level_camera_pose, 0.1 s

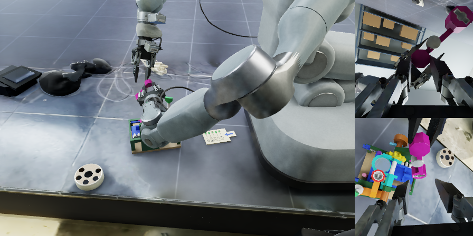R -138 592 905, -13 84 -52, -80 -40 -44, 41. L -104 578 857, -17 14 97, -93 32 -21, 26. Camera 873, 0 65 76, 100 0 0
R466648476487584448420460456041 L474645464483514597407532479026

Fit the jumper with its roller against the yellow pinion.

R466648476487584448420460456042 L474644464482514597407531479000
